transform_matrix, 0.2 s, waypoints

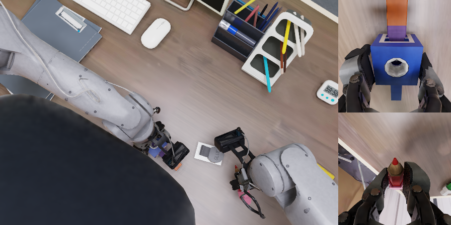R 266 -220 130, -18 4 -98, 81 -56 -17, 21. L 228 32 43, -4 -26 -97, -99 17 0, 62. Camera 194 -44 967, 15 9 -98, 54 -84 0
right matrix: 0.557 0.812 -0.177 0.266 0.828 -0.560 0.038 -0.220 -0.068 -0.168 -0.984 0.130; gripper: 0.021
left matrix: -0.164 -0.986 -0.040 0.228 -0.952 0.169 -0.255 0.032 0.258 -0.004 -0.966 0.043; gripper: 0.062

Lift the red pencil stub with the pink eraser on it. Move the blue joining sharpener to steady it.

right matrix: 0.543 0.822 -0.171 0.269 0.839 -0.542 0.053 -0.212 -0.049 -0.172 -0.984 0.133; gripper: 0.000
left matrix: -0.162 -0.986 -0.040 0.226 -0.952 0.167 -0.257 0.030 0.260 -0.003 -0.966 0.040; gripper: 0.021
